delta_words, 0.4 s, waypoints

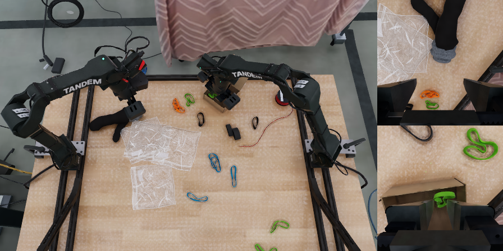R 103 1018 554, -11 99 11, -67 -15 72, 20. L -205 900 469, 12 99 11, -46 -4 89, 79. Camera 1043, 0 92 38, 100 0 0

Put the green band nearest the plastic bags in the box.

R up 8 tipleft 1 close 1 L right 0 open 1
